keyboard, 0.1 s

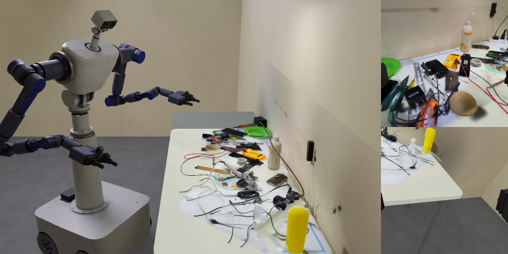R -346 644 1302, 85 19 -50, -43 -32 -85, 82. L 23 598 2081, 85 16 -50, -50 -1 -86, 82. Base. Camera 849, 0 34 94, 100 0 0

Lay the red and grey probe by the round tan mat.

B 5 0 -0.5
